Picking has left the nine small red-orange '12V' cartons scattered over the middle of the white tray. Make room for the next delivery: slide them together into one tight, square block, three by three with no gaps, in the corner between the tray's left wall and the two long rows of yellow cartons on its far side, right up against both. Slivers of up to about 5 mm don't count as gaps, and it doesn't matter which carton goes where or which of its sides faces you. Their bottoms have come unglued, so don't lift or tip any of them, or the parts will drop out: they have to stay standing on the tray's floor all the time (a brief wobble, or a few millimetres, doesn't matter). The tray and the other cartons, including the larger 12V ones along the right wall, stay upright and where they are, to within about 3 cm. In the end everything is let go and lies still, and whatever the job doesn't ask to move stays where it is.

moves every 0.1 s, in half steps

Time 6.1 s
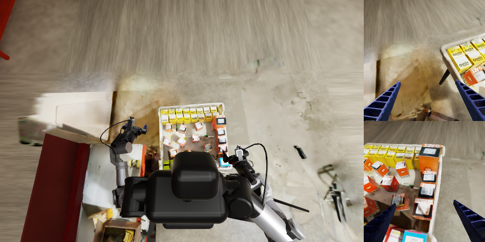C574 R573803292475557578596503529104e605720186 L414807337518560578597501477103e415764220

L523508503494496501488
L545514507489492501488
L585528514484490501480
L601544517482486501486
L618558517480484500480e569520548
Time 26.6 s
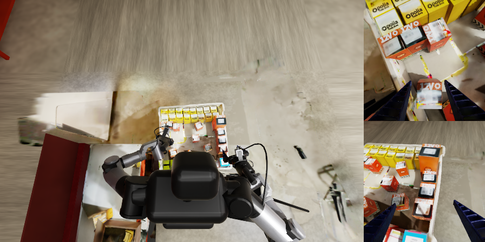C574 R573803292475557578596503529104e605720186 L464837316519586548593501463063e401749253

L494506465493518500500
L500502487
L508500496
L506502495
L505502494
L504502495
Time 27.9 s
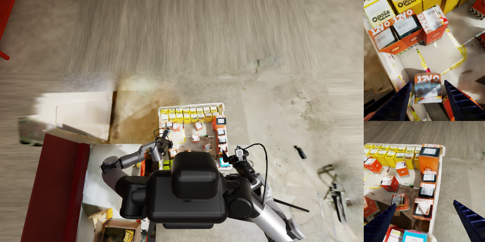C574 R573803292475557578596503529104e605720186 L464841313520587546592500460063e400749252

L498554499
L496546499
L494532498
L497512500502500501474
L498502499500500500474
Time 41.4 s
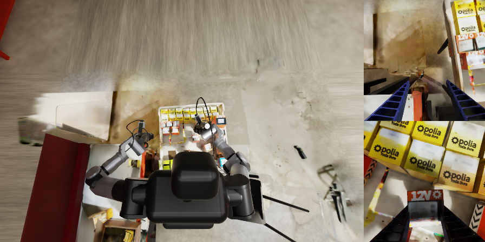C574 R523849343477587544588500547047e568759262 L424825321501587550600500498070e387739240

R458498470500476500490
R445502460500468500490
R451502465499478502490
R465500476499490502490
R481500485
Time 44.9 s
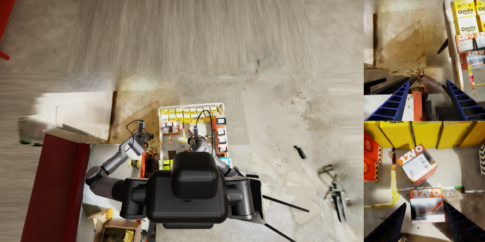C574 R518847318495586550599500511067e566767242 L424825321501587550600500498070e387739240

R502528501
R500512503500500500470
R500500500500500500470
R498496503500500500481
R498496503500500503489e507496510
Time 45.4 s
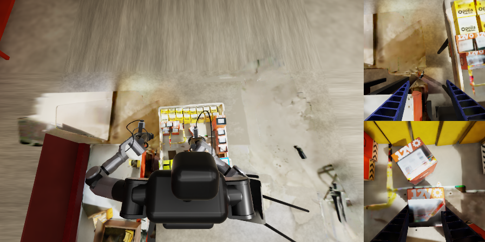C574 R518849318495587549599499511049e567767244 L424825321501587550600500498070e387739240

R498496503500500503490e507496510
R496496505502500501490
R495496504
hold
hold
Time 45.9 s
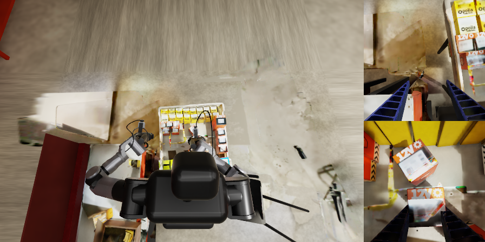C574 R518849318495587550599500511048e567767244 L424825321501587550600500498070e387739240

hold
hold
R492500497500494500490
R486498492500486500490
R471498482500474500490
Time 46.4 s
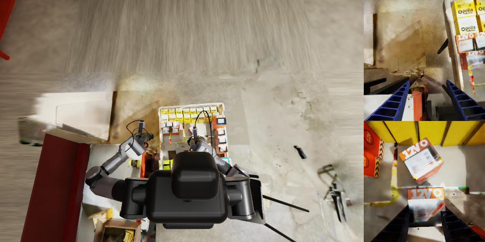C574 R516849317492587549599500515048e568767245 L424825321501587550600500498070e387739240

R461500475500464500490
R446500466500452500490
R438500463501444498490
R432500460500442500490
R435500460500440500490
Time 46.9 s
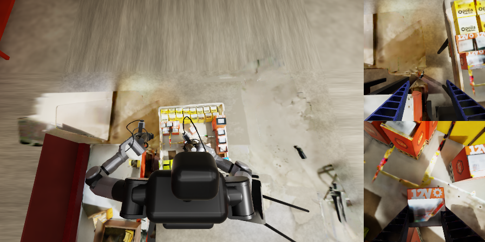C574 R502849308472587541583500556047e572764249 L424825321501587550600500498070e387739240

R438500463501442498490
R442502463501446498490
R448502465500460500490
R456502472500474500490
R463502476500488500490
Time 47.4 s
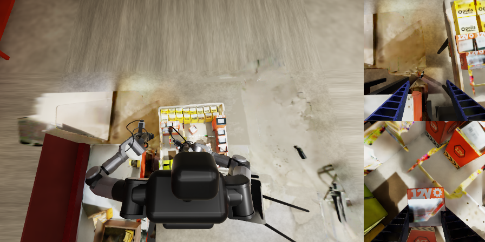C574 R486849299457586526552500585047e570762257 L424825321501587550600500498070e387739240

R471500482
R487502490
R498504493
R504504498
R504504498
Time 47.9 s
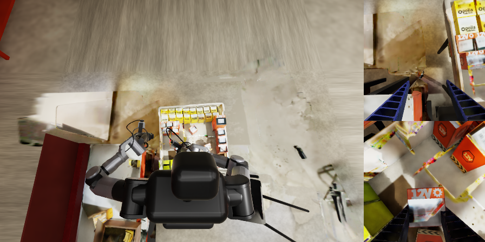C574 R484849297457586526552500586047e568762257 L424825321501587550600500498070e387739240

hold
hold
hold
hold
R500500500500500500516
R500500500500500500516
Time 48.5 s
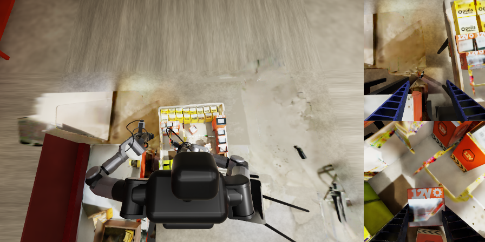C574 R484849297457587526552500586056e568762257 L424825321501587550600500498070e387739240

R500482500500500500512
R500466500
R497450500
R497444500
R532444504502506501500 L529502495501510498500
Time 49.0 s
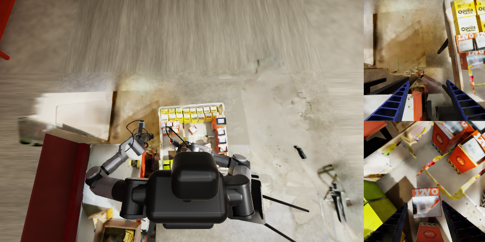C574 R485839297457587526553500585063e573760257 L425825321501587550600500497070e388740240

R570448508502512501500 L557502488503518500500
R607452509502518501505 L603506478506530499500
R621448507500522503505 L631508474506538499500
R631450507500522503505 L647510469505542496500
R628448507502522504500 L642510473505542496500
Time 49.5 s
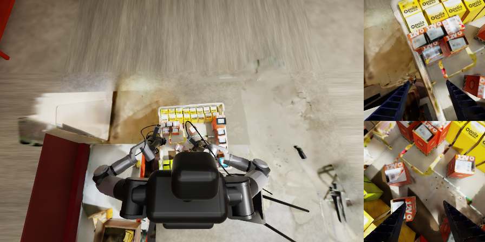C574 R514826300462585535567500574068e596750250 L454827315517584551594500467070e394748242

R630452509502524504500e592436439 L644514469505542496500e554550509
R632454508502524501500e585426439 L643514471507542498500e560550511
R635458508502524501500 L640518469505542496500
R634458509503522502500 L637518472505542496500
R637460509502524501500 L639518473505542496500
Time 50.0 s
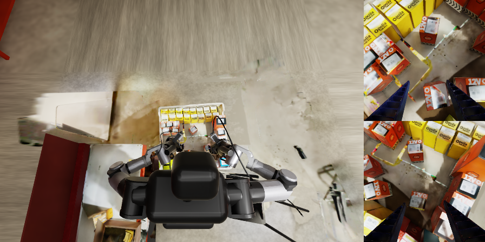C574 R549815303468584544582500558069e616728237 L491831307539581544575500434070e409758247

R637462509502524501500 L639520470505542496500
R637466509503524500500 L637520472504542495500e580526531
R642472508501524498500 L637522472504542495500e587522531
R640478509501524498500 L631520474504538495500
R640482509503524500500 L626520473502538497500
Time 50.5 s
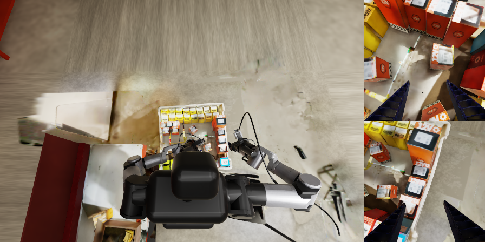C574 R580807306476582552591500541069e623702232 L524835299556578530548500412070e428763255

R605492505500518500500 L593514483501528498500
R574502502500512497500 L560510493503518500500
R534502501e499496494 L523508500502508501500
R514502498 L507502500
L498502503
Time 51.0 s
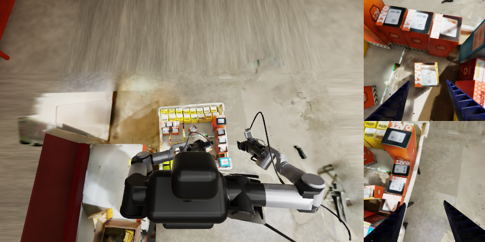C574 R595806307482582555595500532069e623694231 L539837296560577522534500406070e439762261

L498502503
L498502503
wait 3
L499514502
L500528503
L500544500
L500554500
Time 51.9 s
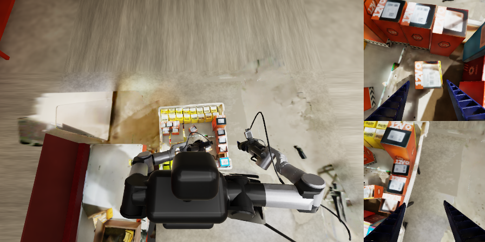C574 R595806307482582554595500532069e623694231 L539843297561577522534500406070e441762261

L497546498
L497532498
L500512497500500500466
L500502497500500500466
L500498500500500500478
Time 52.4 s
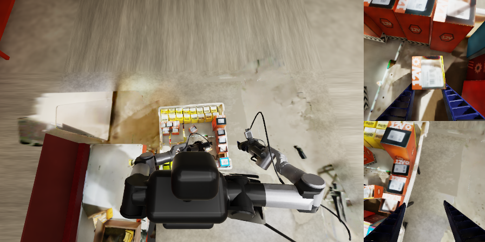C574 R595806307482582554595500532069e623694231 L539849297560577522534500406047e443763260

L500498500500500500489e498496509
L500498500500500500490
L500498500501500498491
L495498506501492498491
L487496513498486499490
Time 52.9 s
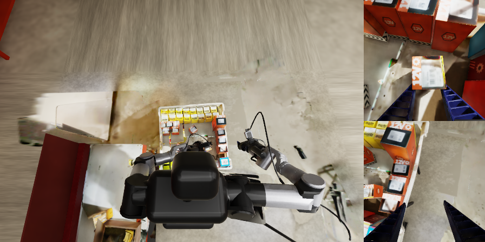C574 R595806307482582554595500532069e623694231 L538849298559577524537500407044e443763258

L473496519498472499490
L461498528500462500490
L446500524498450499490
L434498527500442497490
L430498519500440497490
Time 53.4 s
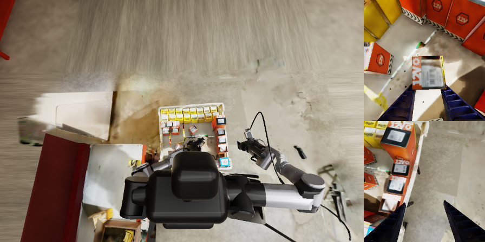C574 R595806307482582554595500532069e623694231 L525849304547577544567501426044e440769245

L430498519498440499490e506514439
L431498520500438497490e511508456
L429498526501440498490
L434498527500440497490
L433498535498438499490
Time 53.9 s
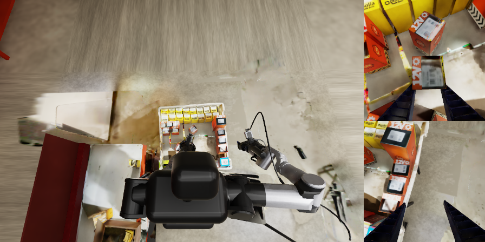C574 R595806307482582554595500532069e623694231 L504849312513577563598500479045e445771233

Re500498503 L466498522500464500490e511498519
L473498525500472500490e505496536
Re499498502 L484496521502484501490e498496532
Re500498500 L493498512503494500490e495498524
Re500498500 L505498504e489498521
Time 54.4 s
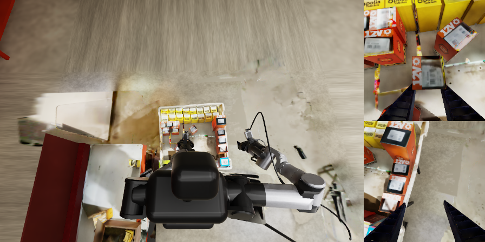C574 R596806306482582554595500532069e623694231 L499849315502577564600500497044e447770238

L486496522503482500490
L473496545502480501490
L468498558500488500490
L478496551e482486557
L484496541e479484557
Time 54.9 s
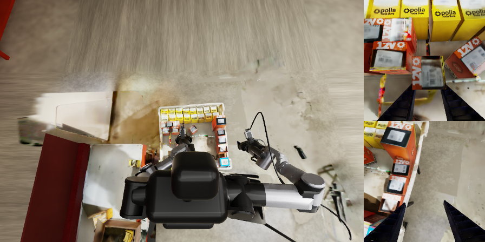C574 R596806307482582554595500532069e623694231 L494849324496578563600499508044e447769245

L477496523
L471496508
L469496501
L466496499e456494512
L464496500e455492513
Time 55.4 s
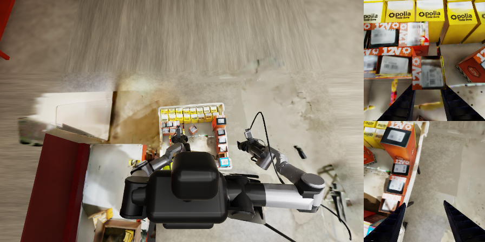C574 R596806306482582554595500532069e623694231 L486849325496577563600499508044e439767249

L463496502
L469496501
L476498499
L489498501
L492498504
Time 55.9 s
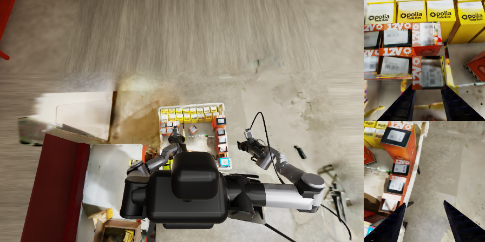C574 R596806306482582554595500532069e623694231 L480848325496577563600499506044e433767248

L492498504
L492500504
L492500504
L492500504
L495500504
L493500502
L498500503502500501520
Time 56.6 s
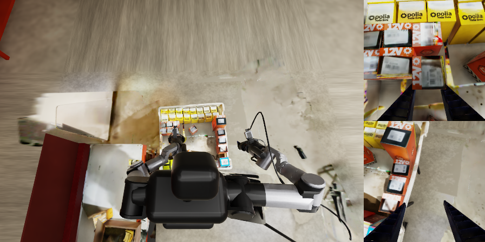C574 R596806306482582554595500532069e623694231 L480848325496577564600499507047e433767248

L500498503502500501520
L502482501502500501513
L504466501
L509452502
L507446500
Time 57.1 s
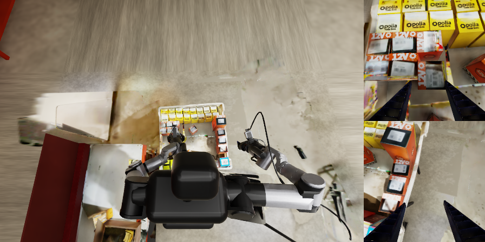C574 R596806306482582554595500532069e623694231 L479843325495577564600501507062e431766249

L514456478497516498500e462488506
L520468457491532498500e445484503
L525482434487548500500
L532490419486556499500
L531502413484558501506
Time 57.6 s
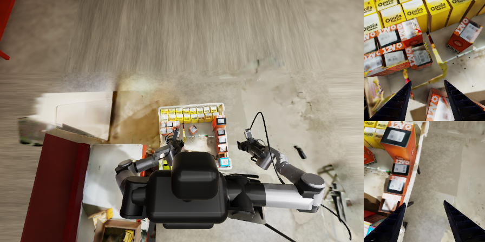C574 R596806306482582554595500532069e623694231 L482836313513582556597501476062e417762249

L530504418485556503506
L523504440490542503500
L519504459494528501500
L511502479497514500500
L509498492
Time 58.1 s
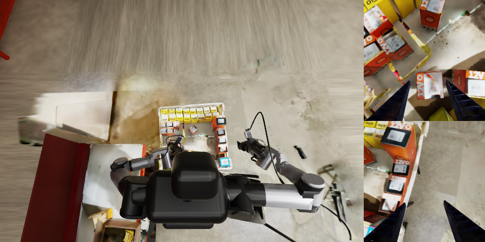C574 R596806306482582554595500532069e623694231 L486838300526587543585501447067e410757252

L507498498
L505500496
L505500496e503504492
L505500496
L507500498
L504498498
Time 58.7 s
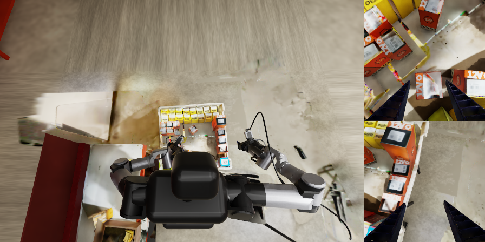C574 R596806306482582554595500532069e623694231 L486838300526587542584501446067e410757251

hold
hold
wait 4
L502514501500498500500
L500528503500494500500
L497546500
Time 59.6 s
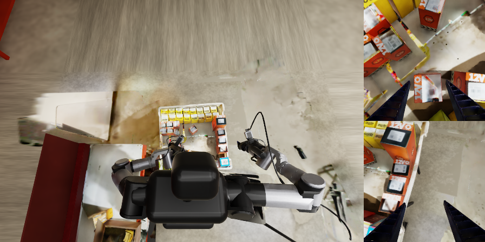C574 R596806306482582554595500532069e623694231 L487841301526586543585500448067e412759250

L497556498
L495548496
L495534496
L497516498500500500470
L498504496498500499470
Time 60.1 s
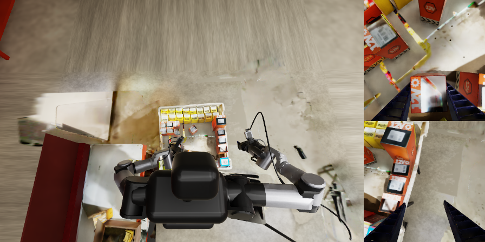C574 R596806306482582554595500532069e623694231 L487849300526586543586500448052e414761248

L500500497498500499481
L498500499500500500490
L497500500500500500491
L499500502500500500492
L489500504500494500492
L480498510500488500490
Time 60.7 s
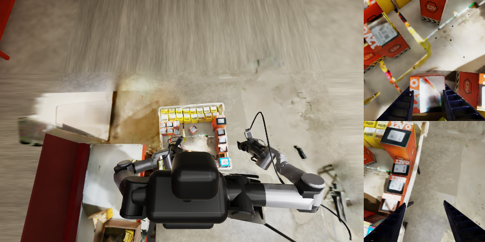C574 R596806306482582554595500532069e623694231 L486849300525587543587500451046e414761248

L460500520499476502490
L447500527500466500490
L436500534502460501490
L430502535500458503490
L431500540500456500490
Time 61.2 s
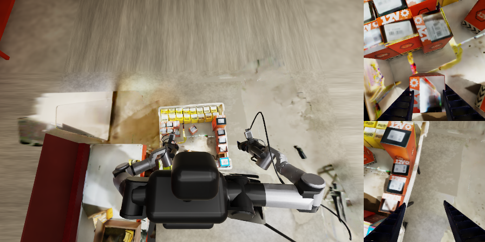C574 R596806306482582554595500532069e623694231 L472849308509587549598500481046e414761245

L434500543500456500490
L444500547502462501490e518510496
L452498549500468500490e520510503
L469498547500482500490
L482498549
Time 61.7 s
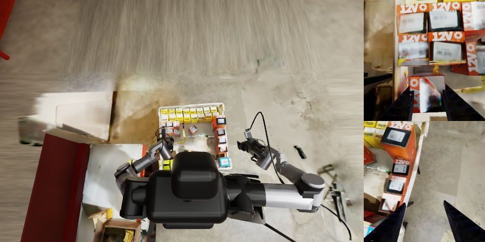C574 R596806306482582554595500532069e623694231 L460849319496587549600500507046e417763245

L495498539
L495498529
L499500514
L501498508
L502498504
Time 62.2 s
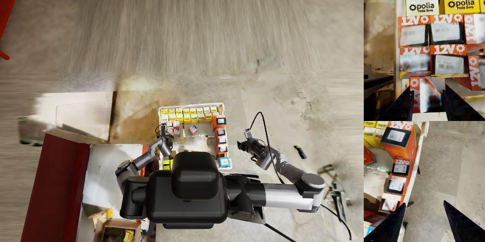C574 R596806306482582554595500532069e623694231 L459849323496587549600500507046e418762249

L502498504
L502498504
L502498504
L502498504
L502498504
L502498501500500500516
L500498500500500500516
L500482500500500500512
L498470496
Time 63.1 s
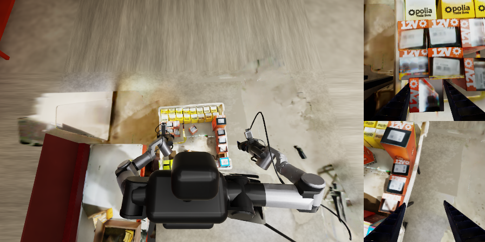C574 R596806306482582554595500532069e623694231 L460846324497587550600500507060e417762249

L498458496
L498452496
L529460475497514500500
L558472454493528500500
L594488423488542499505
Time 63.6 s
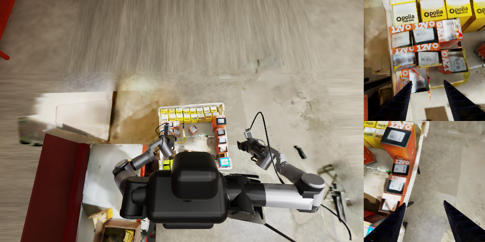C574 R596806306482582554595500532069e623694231 L468837318503588547600500493061e415761250

L610494413489548501505e524514495
L621502401488552503505e541520499
L621504401486552505500
L615508406486552505500
L614508411488550506500
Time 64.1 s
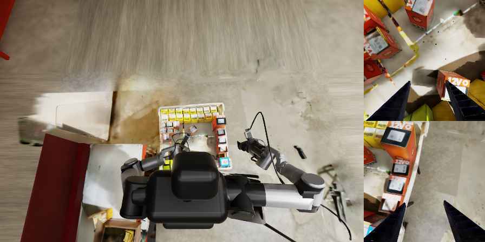C574 R596806306482582554595500532069e623694231 L499836295520592533586500449066e425764252

L578512431492536507500
L552512452495524504500
L518510476496512505500
L504506488
L494504495
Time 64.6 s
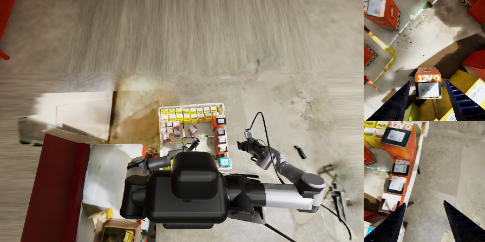C574 R596806306482582554595500532069e623694231 L509837288522594527577500437066e433765254

L495504494
L495504494
L496504495
L496504495
L497504498
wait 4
L500514500
L501528498
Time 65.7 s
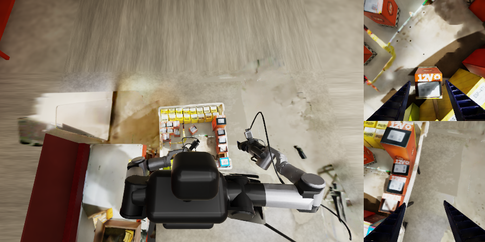C574 R596806306482582554595500532069e623694231 L508840287521594526577500437066e433765254

L501542498
L504550498
L501542498
L501530498
L503510500501500498471
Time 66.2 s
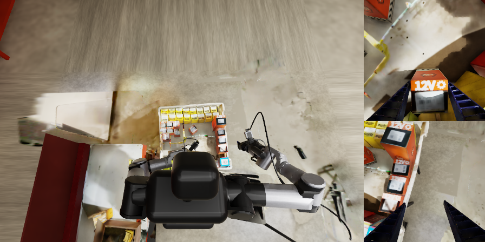C574 R596806306482582554595500532069e623694231 L508849287521594526577500437061e434766252

L503498500500500500471
L504496501500500500482e499496512
L503496502501500498488e499496512
L504496505501500498489
L505496504501500498489
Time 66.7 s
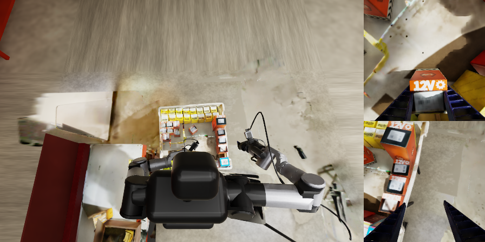C574 R596806306482582554595500532069e623694231 L508849287521594526577500437048e434765253

L505496504
L503496502
L504496501
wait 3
L492500507500494500490
L482500514500488500490
L462500526500474500490
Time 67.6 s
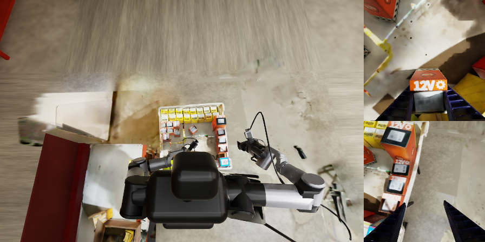C574 R596806307482582554595500532069e623694231 L507849288521594528580500440048e434765253

L449502534499466502490
L440502542499460502490
L438502545500456500490
L432504546499456502490
L434504547499456502490
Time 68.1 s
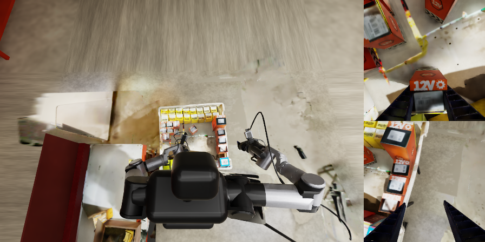C574 R596806307482582554595500532069e623694231 L492849300509594533597499475048e430765251

L435504551499454502490
L435504551499454502490
L447502553499466502490
L457500556499476502490
L474500553500486500490
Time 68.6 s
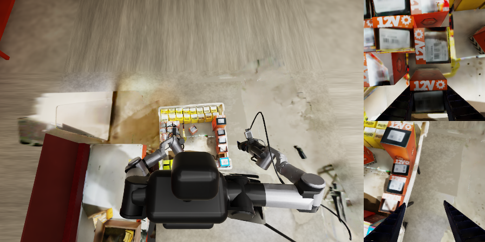C574 R596806307482582554595500532069e623694231 L479849314498594534600500506048e431764254

L485500549
L491500541e504484534
L491500541e506482535
L490500536
L491502526
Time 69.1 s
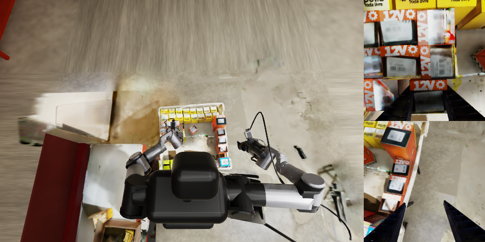C574 R596806307482582554595500532069e623694231 L477849323498594534600500507048e433761261

L496502512
L496498509
L497496508
L497496508
L497496508
L497496508
L497498508
L497498508
L497496508502500501514
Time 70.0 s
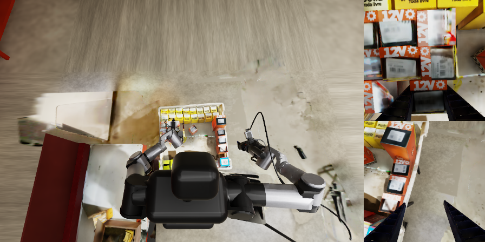C574 R596806307482582554595500532069e623694231 L477849324498594533600500507049e433761261

L496496505502500501513
L498482503502500501509
L496472495
L498458496
L498450496
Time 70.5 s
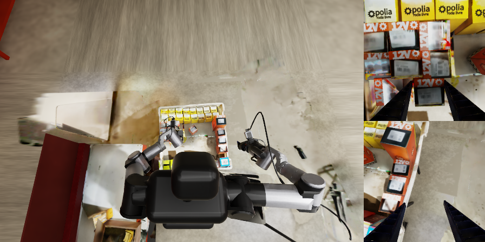C574 R596806307482582554595500532069e623694231 L477842325497594534600500507059e431760262

L522460501503518500500
L546472510506538499500
L567486511508554499505
L573492516511562499505
L576500513510564497500
